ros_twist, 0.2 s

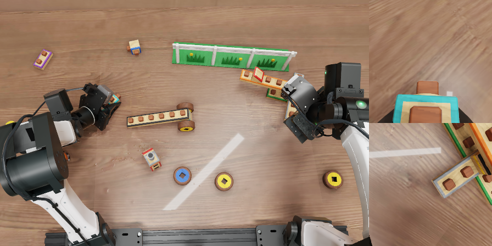R 294 -262 167, 36 4 -93, 62 -76 20, 78. L 408 249 14, 64 -58 -51, -68 -73 -1, 31. Camera 20 38 903, 33 -1 -94, -2 -100 0

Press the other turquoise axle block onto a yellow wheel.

right_twist: {linear: {x: 0.000, y: 0.000, z: 0.000}, angular: {x: 0.00, y: 0.00, z: 0.00}}
right_gripper: {position: 0.078}
left_twist: {linear: {x: 0.023, y: 0.005, z: 0.085}, angular: {x: 0.03, y: -0.07, z: -0.01}}
left_gripper: {position: 0.000}
